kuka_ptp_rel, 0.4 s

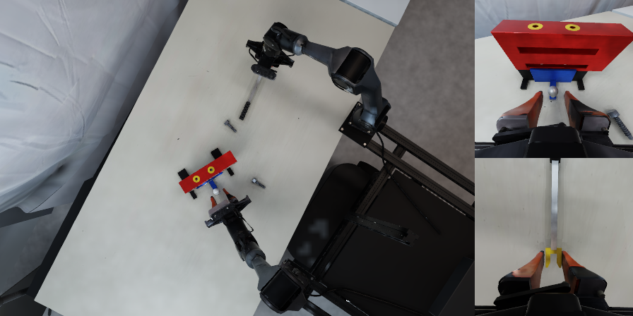R joints -7 117 -79 6 58 -103, 384 -329 50, 2 7 -100, 100 2 2, 27. L joints -8 102 -23 25 -35 -12, 327 153 51, 66 -42 -62, -53 -85 1, 38. Camera 297 66 1469, 2 -4 -100, -90 -44 0

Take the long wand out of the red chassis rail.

R: PTP_REL {A1 4.87, A2 7.07, A3 -10.31, A4 -9.52, A5 -0.64, A6 -1.63}
R: GRIP(0.0)
L: GRIP(37.6)
